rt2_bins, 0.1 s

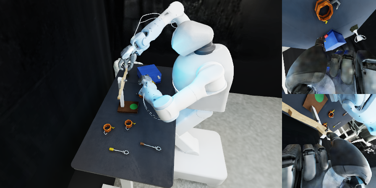R 505 -11 335, 4 33 -94, -100 3 -3, 32, tips -54 -73 198, -50 -110 198, -27 -76 98, -7 -80 92, 11 -87 83. L 375 -138 126, 30 -57 -76, 32 -70 64, 72, tips -58 56 200, -58 140 200, -22 76 100, -3 78 94, 16 85 83. Camera 309 932 973, 7 -74 -67, -100 -10 0

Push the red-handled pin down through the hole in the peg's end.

0 128 128 128 128 128 128 165 128 128 128 128 128 128 128 128 128 128 128 128 128 128 128 118 113 122 128 131 127 60 128 128 128 128 128 128 128 128 128 128 128 128 128 128 128
